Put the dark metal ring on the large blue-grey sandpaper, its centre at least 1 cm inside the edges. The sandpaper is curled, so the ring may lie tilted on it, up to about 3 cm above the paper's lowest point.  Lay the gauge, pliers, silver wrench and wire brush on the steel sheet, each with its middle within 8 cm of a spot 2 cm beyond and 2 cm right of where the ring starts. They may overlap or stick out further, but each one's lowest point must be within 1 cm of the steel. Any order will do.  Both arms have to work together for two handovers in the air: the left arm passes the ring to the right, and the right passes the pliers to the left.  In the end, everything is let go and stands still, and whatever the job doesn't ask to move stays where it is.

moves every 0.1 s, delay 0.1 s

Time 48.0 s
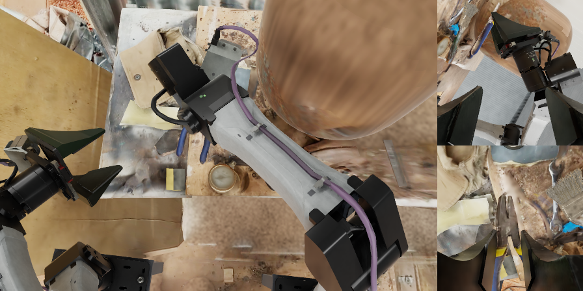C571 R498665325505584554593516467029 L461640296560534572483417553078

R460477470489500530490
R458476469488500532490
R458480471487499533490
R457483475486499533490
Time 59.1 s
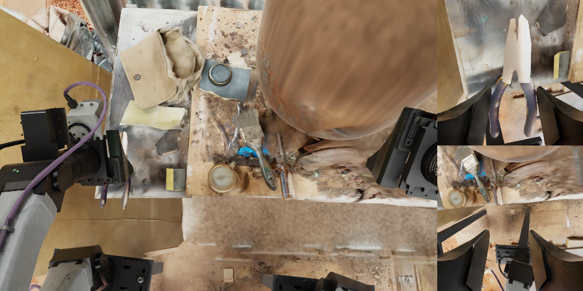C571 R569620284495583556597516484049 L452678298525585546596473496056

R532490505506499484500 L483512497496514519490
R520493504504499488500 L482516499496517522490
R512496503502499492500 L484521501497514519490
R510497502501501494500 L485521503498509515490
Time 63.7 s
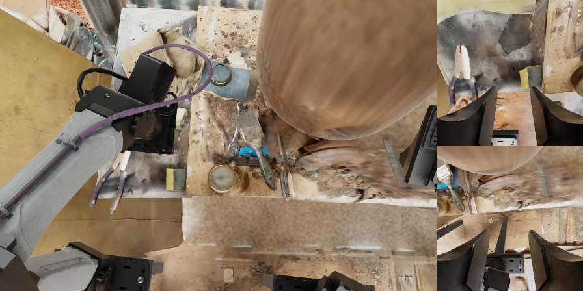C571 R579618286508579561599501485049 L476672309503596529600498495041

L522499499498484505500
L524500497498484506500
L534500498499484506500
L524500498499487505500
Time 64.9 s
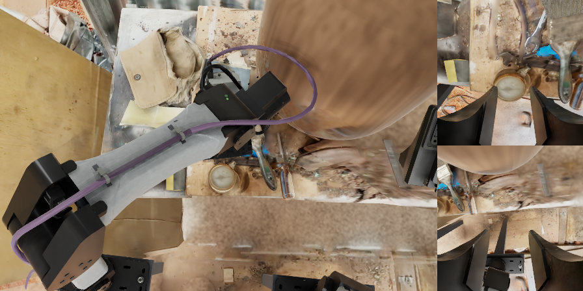C571 R579618286508579561599501485049 L510672306492593535598501518041

L518505491504489505500
L517505489505488505500
L523505489507488505500
L518507488505490505500
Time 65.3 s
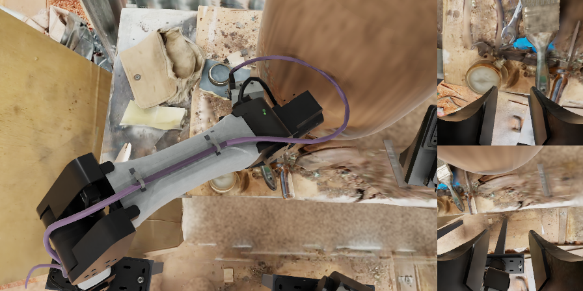C571 R579618286508579561599501485049 L519672303491592538597500524041

L511507490505490505500
L505506493505490505500
L505505494505491505500
L505505493504493505500
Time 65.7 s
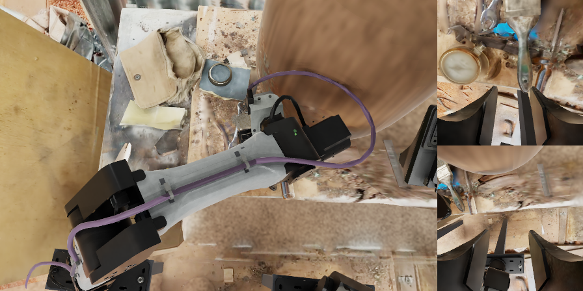C571 R579618286508579561599501485049 L528674298490590543596497529041

L503505494503494505500
L499505497503494505500
L497505498503494506500
L497505498503495506500
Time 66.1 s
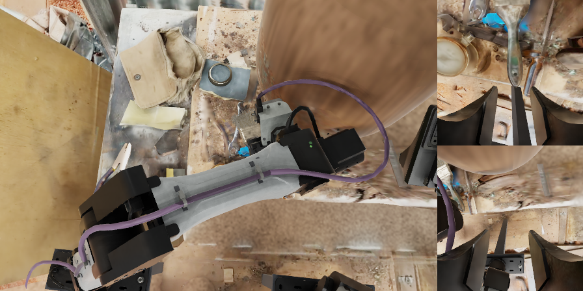C571 R579618286508579561599501485049 L531674296490589544595496531041

L498506497503495506500
L498506497503495506500
L495505499502496506500
L492505500502496506500
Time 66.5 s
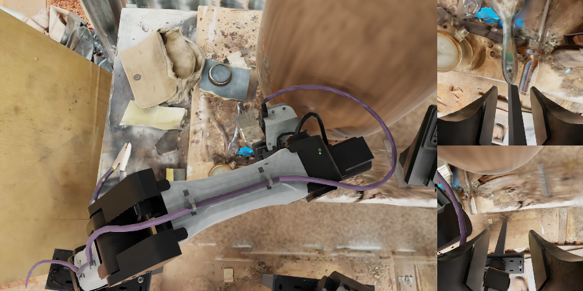C571 R579618286508579561599501485049 L534674295489588546595495532041

L490504501501496506500
L489504501501497506500
L490504501501497506500
L490504501501497506500
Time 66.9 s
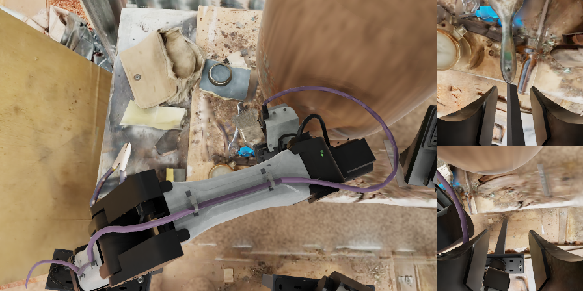C571 R579618286508579561599501485049 L534674295489588546594495533041

L491504501501498506500
L494503501501498504500
L496501500
hold
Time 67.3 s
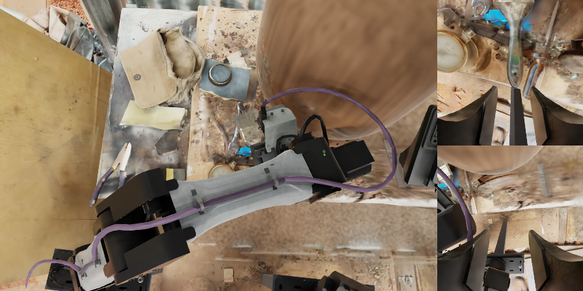C571 R579618286508579561599501485049 L532675295483587546594499535041

hold
hold
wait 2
L499509506499501500494
L498518513499501500494
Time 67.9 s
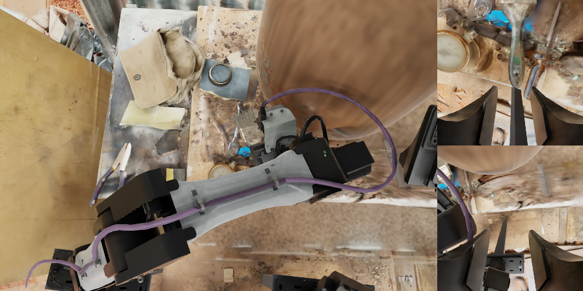C571 R579618286508579561599501485049 L531675295483587547593499536039

L498530516
L497541517
L497540513
L501532509
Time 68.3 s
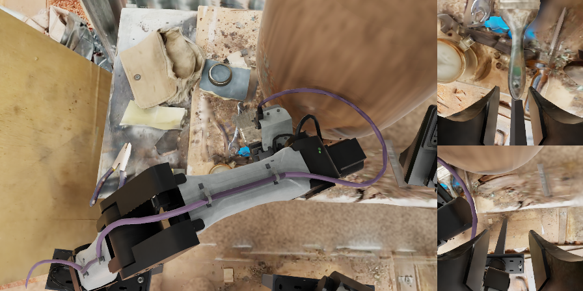C571 R579618286508579561599501485049 L530682297481587546593501536035

L504521507500502497500
L504516506501502497500
L501513505
L499511504
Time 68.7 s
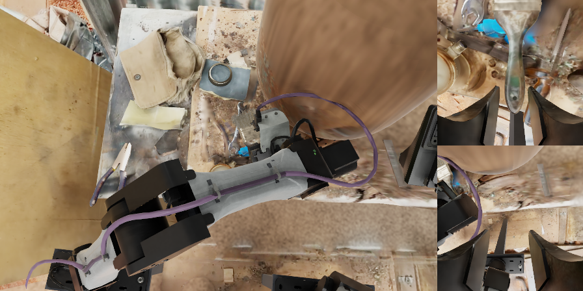C571 R579618286508579561599501485049 L531687299482587547593500536035

L499510504
L498509503
L497509503
L497509503
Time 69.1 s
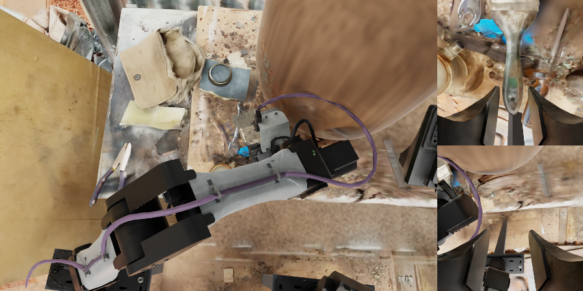C571 R579618286508579561599501485049 L531687299483587547593499536035

L497507503
L499504503
L500503502499500500465
L501502500499500500465
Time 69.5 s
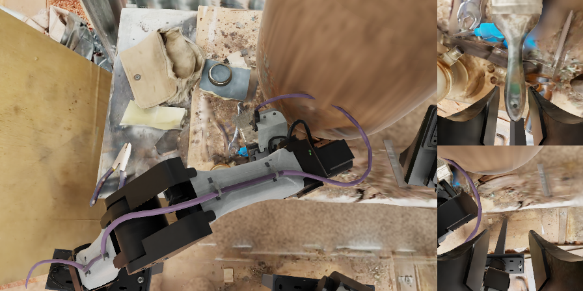C571 R579618286508579561599501485049 L530689300483587547594499535022

L500501499499500500479
L501501499499500500479
L501501499499500500479
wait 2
L500491498
L499481498
L497465495
L495450494
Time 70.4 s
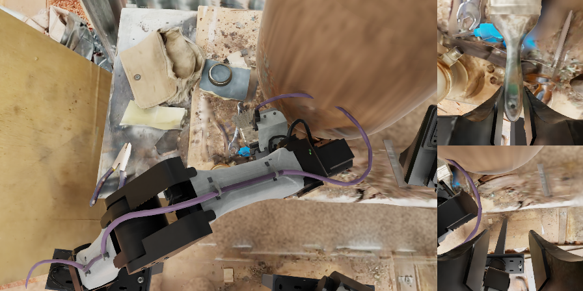C571 R579618286508579561599501485049 L530688300483587546594500534022

L494454495
L494462495
L494469495
L497472496501500497490
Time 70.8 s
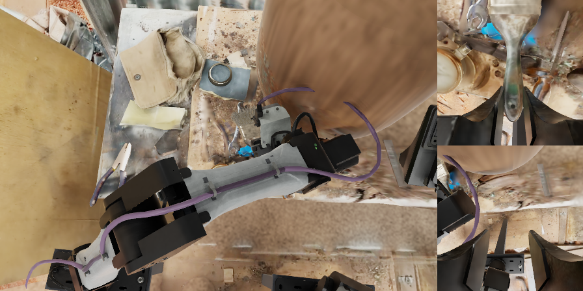C571 R579618286508579561599501485049 L529684299480587545594503534022

L499472497502500496490
L500472498502500496490
L500474499502500496490
L501481500502500497490
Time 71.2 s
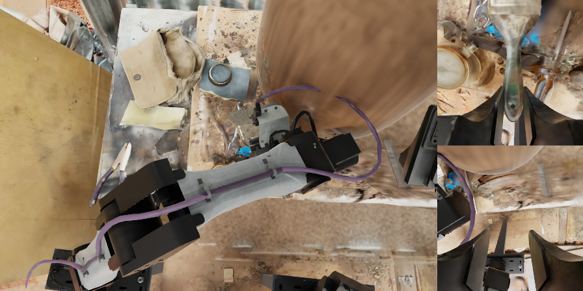C571 R579618286508579561599501485049 L529680298481587545594502534022

L501491500
hold
L500502500
L501502500
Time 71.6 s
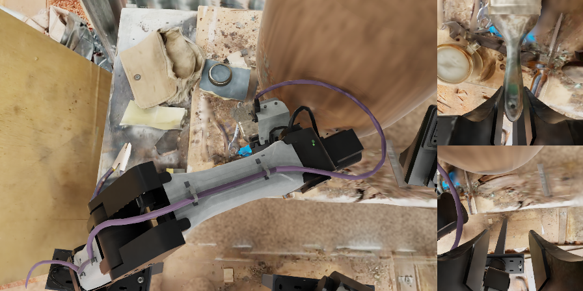C571 R579618286508579561599501485049 L529676299483587546594500534022

L501502501
L501502501
L501502500
L501502500
L501502501
L501502501
L501502501
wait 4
L500502500
L500502500
L487497505
L474493509499500500490
L461490512
L453484514499501498490
L455479514499503496490
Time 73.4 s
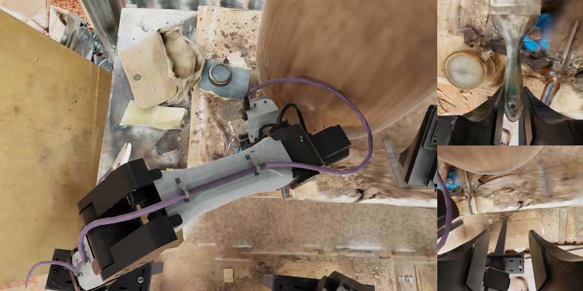C571 R579618286508579561599501485049 L521677300480587545593503536022

L470483509500504496490
L471489505499505496490
L468494502498506497490
L459495501497506497490
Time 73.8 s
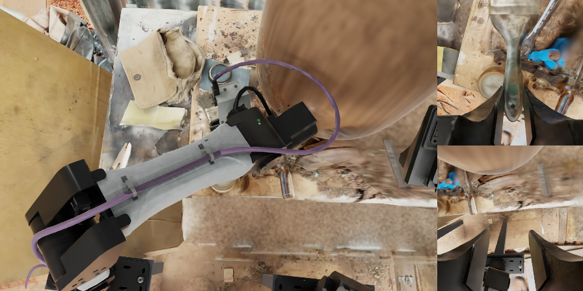C571 R579618286508579561599501485049 L508672304481587545593502536022

L468492504498505496490
L470493503499505495490
L469497500498506496490
L462499498498506496490
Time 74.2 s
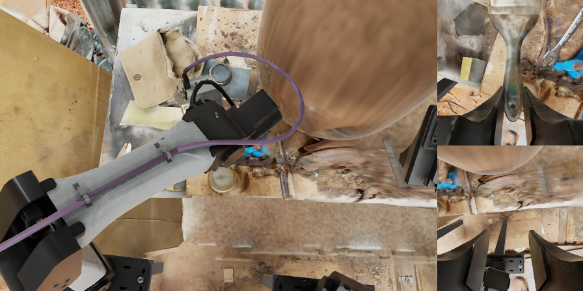C571 R579618286508579561599501485049 L495670305481588544594502535022

L470498500498506496490
L471499500499506496490
L470501500499507495490
L463504498499507495490
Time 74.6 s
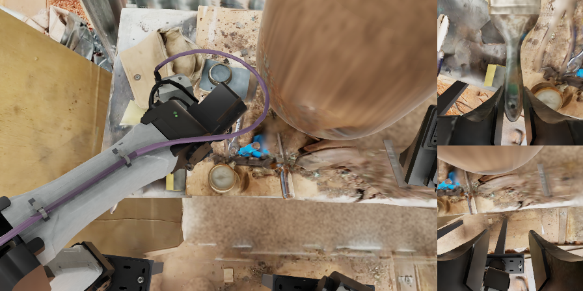C571 R579618286508579561599501485049 L484670305481588543594503535022

L471502499500506495490
L474502500500508495490
L473504501500509495490
L465506500500508495490
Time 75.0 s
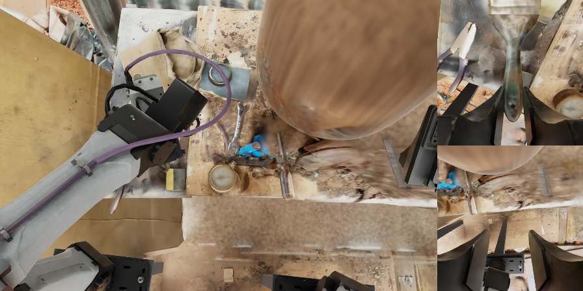C571 R579618286508579561599501485049 L472670305482589541594504534022

L474504500501508496490
L476501504502509495490
L475501507502510495490
L466502509502509494490
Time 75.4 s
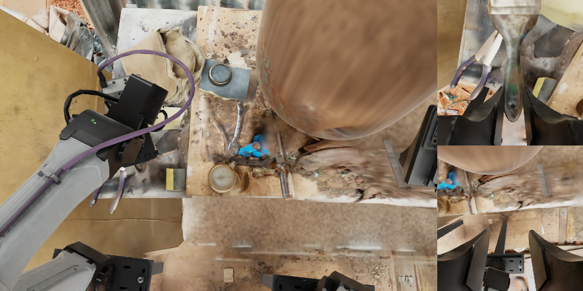C571 R579618286508579561599501485049 L460671305482590539594504533022

L475502507503509495490
L478499509504511495490
L477498511505512495490
L469496513506511495490
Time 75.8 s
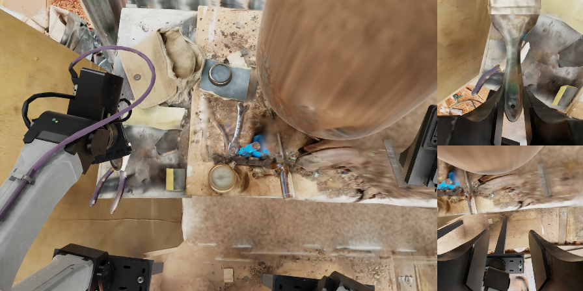C571 R579618286508579561599501485049 L448672306484591538595504532022

L476496512507511496490
L478499512508512497490
L475501513510513497490
L475502513510512497490
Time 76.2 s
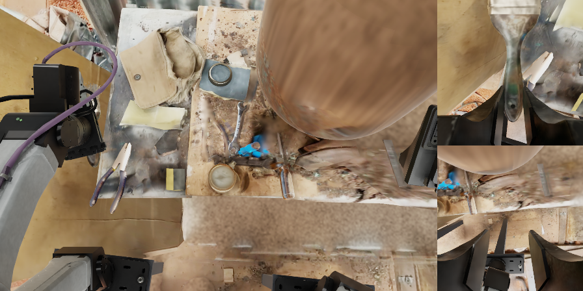C571 R579618286508579561599501485049 L436672307485591538595503530022

L492510513509510498490
L513518515509511498490
L527526513508510497490
L528527512507507497490
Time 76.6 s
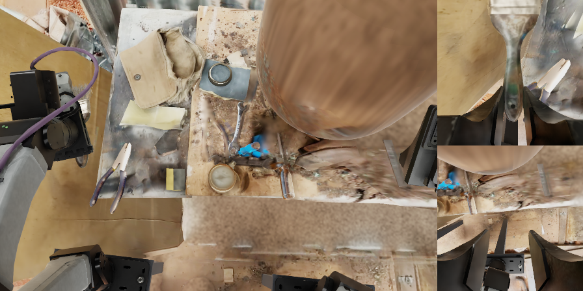C571 R579618286508579561599501485049 L432675308486590541596503526022

L520519513508504497490
L516515514508501497490
L513513514508500497490
L513515512507500497490
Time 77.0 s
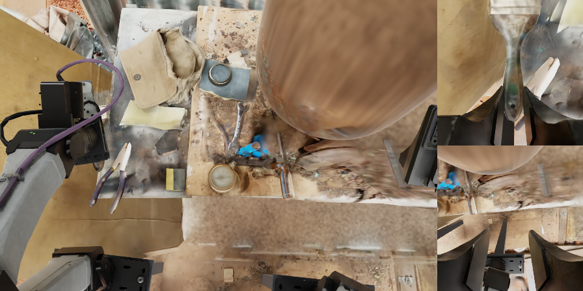C571 R579618286508579561599501485049 L438682308489590542598502521022

L510512510507500497490
L509510509507499498490
L508508510507500498490
L509509509506500498490
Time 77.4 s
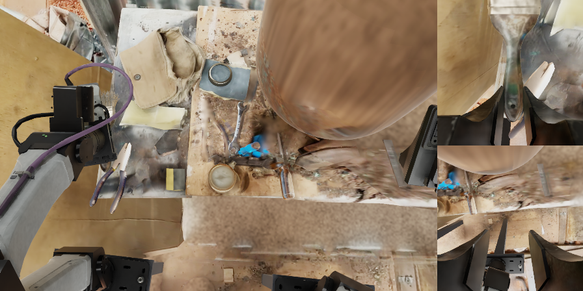C571 R579618286508579561599501485049 L440685309489590543598501521022

L508510507505500498490
L509510507505500498490
L508510507505500498490
L507507507505500497490
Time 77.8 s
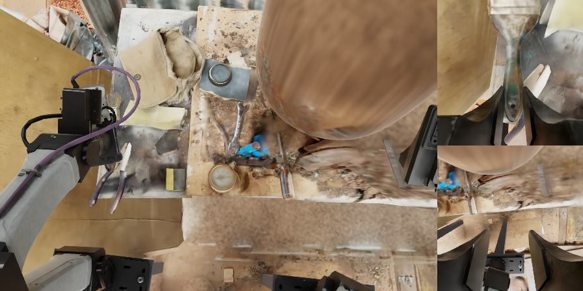C571 R579618286508579561599501485049 L442688309489590543598502521022

L505505507505500497490
L504503506505500498490
L504503505505501498490
L504503505505501498490
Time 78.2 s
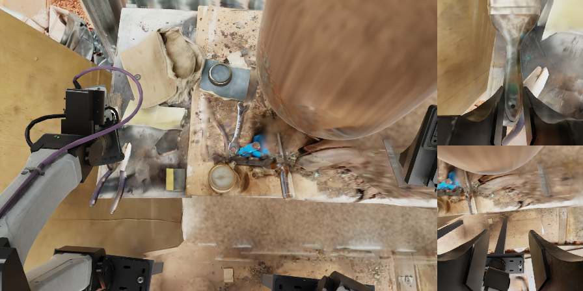C571 R579618286508579561599501485049 L443688310489589544598502522022

L504503505504501497490
L504501505504501498490
L503500504503501498490
L503499503502501498490
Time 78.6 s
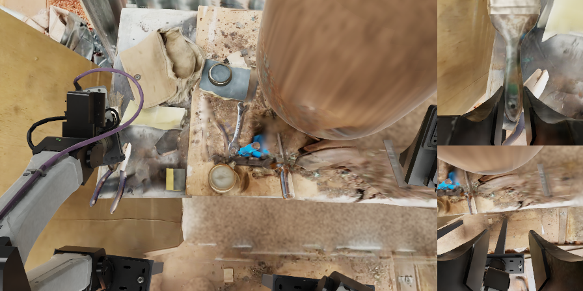C571 R579618286508579561599501485049 L443690310489588546598501522022

L503498503
L503498502
L502499501
hold
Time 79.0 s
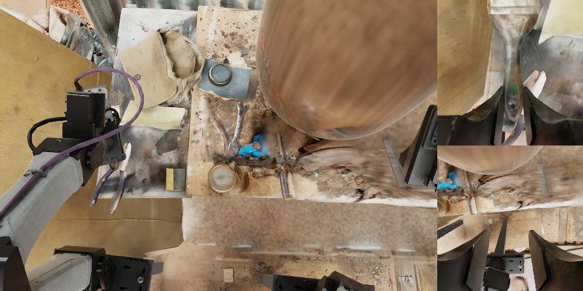C571 R579618286508579561599501485049 L443690311490588547598499521022

hold
hold
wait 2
L499499500500500500514
L499499500500500500511
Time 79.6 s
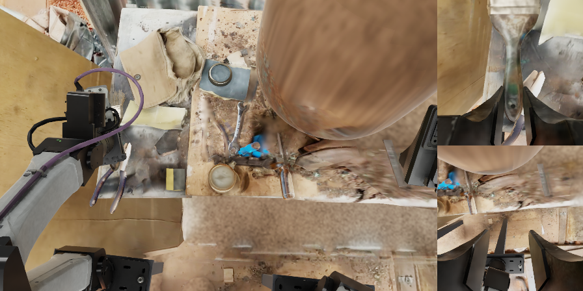C571 R579618286508579561599501485049 L444690311491588547598499521022

L500499500500500500509
hold
hold
hold
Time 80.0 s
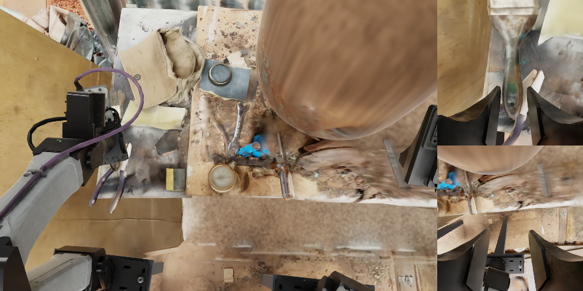C571 R579618286508579560599501485049 L444689311491588547598499521033

L499489500
L499480500
L504465500500500500500
L509455501500501500500
L523467499500503500500
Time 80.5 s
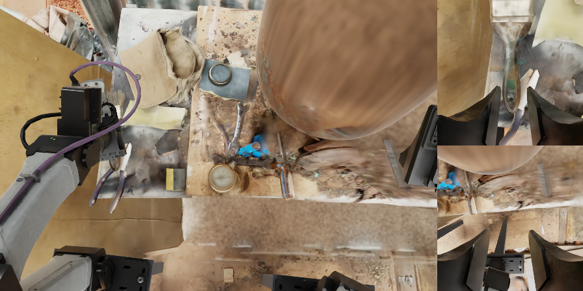C571 R579618286508579560599501485049 L445680314492585552598497520033

L534485497500505501500
L539501494499505502500
L537504498501503503500
L535505503503501503500
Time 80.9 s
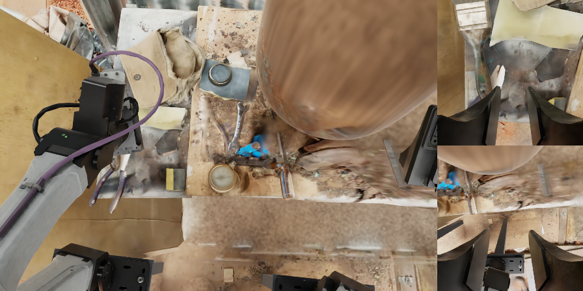C571 R579618286508579560599501485049 L458675315499583555599495510033

L535505508505500503500
L522504511505498503500
L523501514506498503491
L528500517508499502491
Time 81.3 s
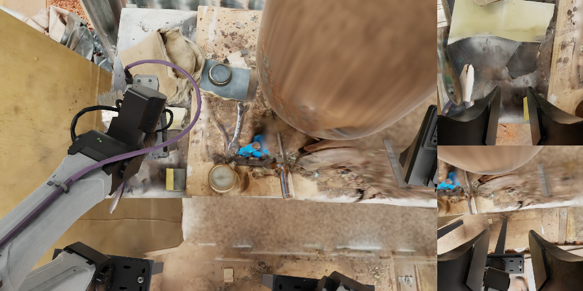C571 R579618286508579560599501485049 L470677314501582557600495504029

L538499518509502502494
L528497517508500501500
L528495520509500501500
L532495520510500501500
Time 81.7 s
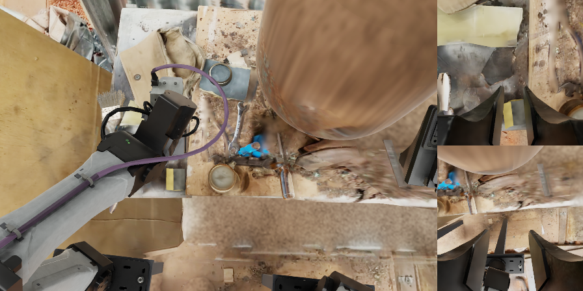C571 R579618286508579560599501485049 L480678316505580560600496498024

L541497520511502502500
L531497517509501501500
L529497519509500501500
L532496520510500501500
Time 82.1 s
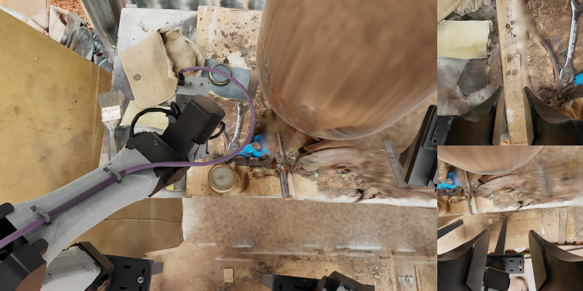C571 R579618286508579560599501485049 L492678318508576565600496492024

L539497520510501501500
L532498516509501501500
L526497516508500500500
L521497516508499501500
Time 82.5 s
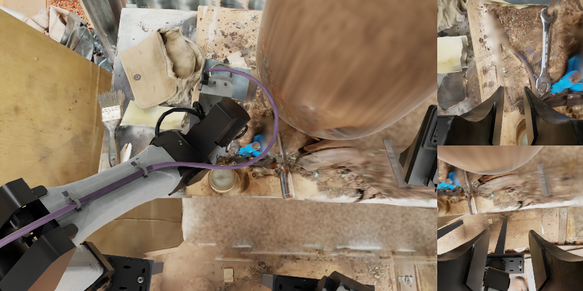C571 R579618286508579560599501485049 L502679321512572568599497486024

L522498515508499501500
L520499513507499501500
L516499512506499501500
L513499512505499501500
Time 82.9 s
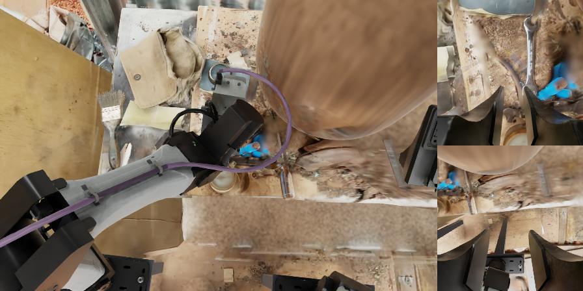C571 R579618286508579560599501485049 L508679322514569571599497484024

L512499512505499501500
L512500510505499502500
L512500510505499502500
L512500510505499502500
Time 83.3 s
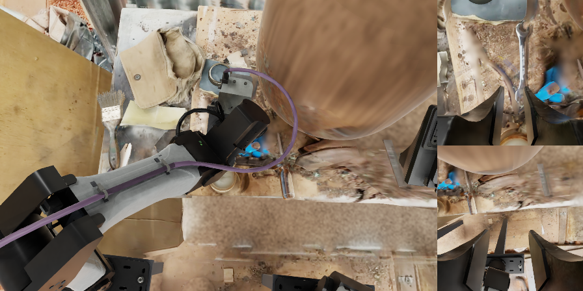C571 R579618286508579560599501485049 L511678323515568572598496483024

L509500510504499502500
L505500509504498502500
L503500508504498502500
L503501507503498503500
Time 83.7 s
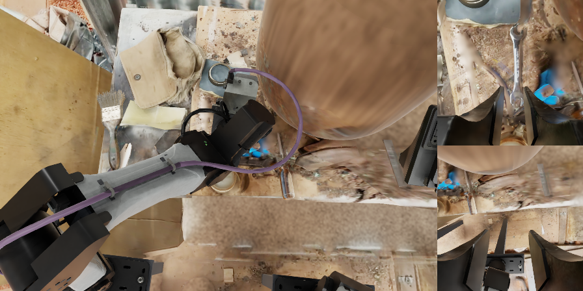C571 R579618286508579560599501485049 L513678324516567572598496482024

L502501507503498503500
L502501507503498503500
L501502506502498502500
L500501504
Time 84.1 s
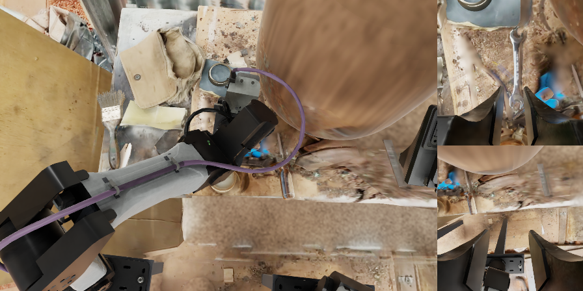C571 R579618286508579560599501485049 L514678325514566573599497483024

L500499502
L501499501
hold
hold
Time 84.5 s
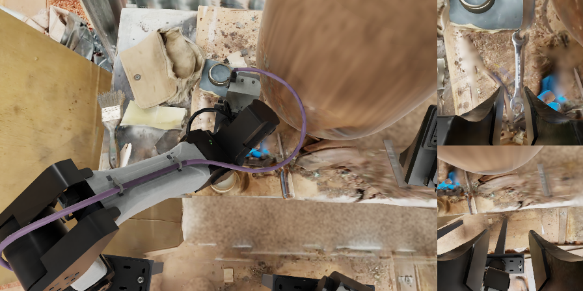C571 R579618286508579560599501485049 L513678326513565575599499484024

hold
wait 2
L502511504
L504522508
L505533511
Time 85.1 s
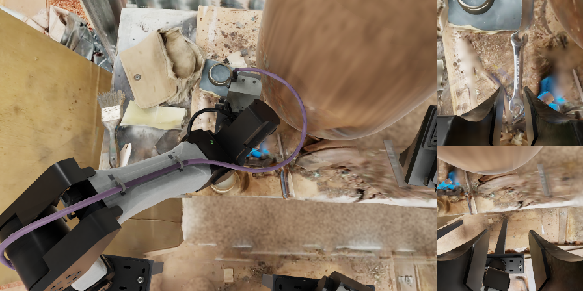C571 R579618286508579560599501485049 L514680326513565575599498484024

L504538511
L502531508
L499524505
L496517502
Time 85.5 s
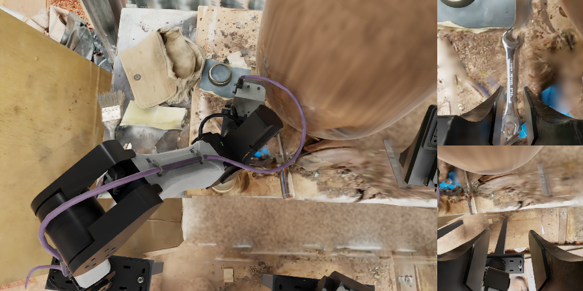C571 R579618286508579560599501485049 L517690329513565575599499484024

L493515500
L491514498
L490513497
L489512496498501503500
